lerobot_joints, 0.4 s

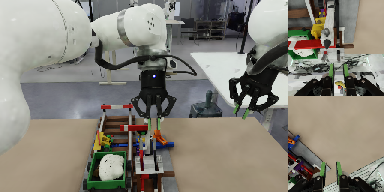R joints 6 -26 1 -133 11 114 46, 443 -316 240, 11 18 -98, -65 -73 -21, 19. L joints -63 32 35 -66 -32 74 -34, 419 -56 206, -42 -2 -91, 6 -100 0, 17. Camera -108 -34 557, 90 1 -43, 1 -100 -1
{"right_j1.pos": 5.6, "right_j2.pos": -25.7, "right_j3.pos": 0.7, "right_j4.pos": -132.8, "right_j5.pos": 10.9, "right_j6.pos": 114.3, "right_j7.pos": 45.5, "right_grip.pos": 23, "left_j1.pos": -62.8, "left_j2.pos": 32.3, "left_j3.pos": 34.7, "left_j4.pos": -66.3, "left_j5.pos": -31.9, "left_j6.pos": 74.1, "left_j7.pos": -33.6, "left_grip.pos": 21}

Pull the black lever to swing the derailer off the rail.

{"right_j1.pos": 5.6, "right_j2.pos": -25.7, "right_j3.pos": 0.7, "right_j4.pos": -132.8, "right_j5.pos": 10.9, "right_j6.pos": 114.3, "right_j7.pos": 45.5, "right_grip.pos": 23, "left_j1.pos": -63.9, "left_j2.pos": 31.5, "left_j3.pos": 34.7, "left_j4.pos": -70.2, "left_j5.pos": -32.1, "left_j6.pos": 76.3, "left_j7.pos": -32.9, "left_grip.pos": 21}
